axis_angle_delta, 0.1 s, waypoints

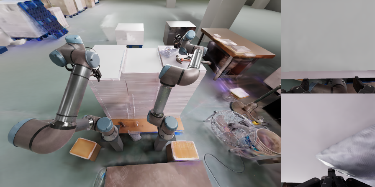R 807 -462 57, 72 -1 -70, 0 100 -1, 0. L 239 348 51, 0 1 -100, 0 -100 -1, 88. Camera -340 -4 567, 66 -2 -75, -2 -100 1

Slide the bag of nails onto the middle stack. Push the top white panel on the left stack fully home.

right position: -2.0 2.9 -0.1; rotation: 0.31 -0.94 0.14 1.0; gripper: 0.1
left position: 3.8 0.0 0.1; rotation: -0.79 0.41 -0.45 0.5; gripper: 8.8
